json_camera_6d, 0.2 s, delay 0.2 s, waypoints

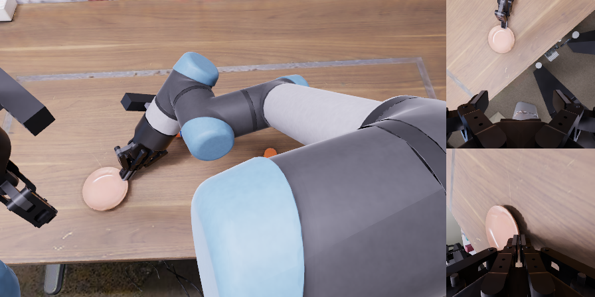R -205 50 788, -56 66 50, 63 -5 78, 3. L -252 56 466, -1 44 90, 77 58 -27, 85. Camera 752, -1 -45 -89
{"right": {"position": [-0.205, 0.050, 0.788], "rotation": [-0.542, -0.748, 0.384, 0.625, -0.053, 0.779], "gripper": 0.003}, "left": {"position": [-0.252, 0.056, 0.466], "rotation": [0.640, -0.686, 0.346, 0.768, 0.579, -0.274], "gripper": 0.085}}

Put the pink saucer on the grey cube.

{"right": {"position": [-0.202, 0.043, 0.774], "rotation": [-0.546, -0.746, 0.381, 0.622, -0.058, 0.780], "gripper": 0.000}, "left": {"position": [-0.252, 0.056, 0.466], "rotation": [0.640, -0.686, 0.346, 0.768, 0.579, -0.274], "gripper": 0.085}}
